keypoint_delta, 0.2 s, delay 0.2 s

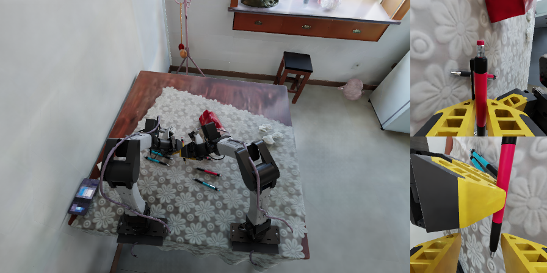R -73 881 500, -81 58 2, 57 78 27, 40. L -90 892 545, 77 60 21, 62 -78 -3, 9. Camera 968, 2 82 57, 100 -3 0

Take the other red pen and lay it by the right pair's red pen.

R496516496500503495508509493 L500499500494508500506494500
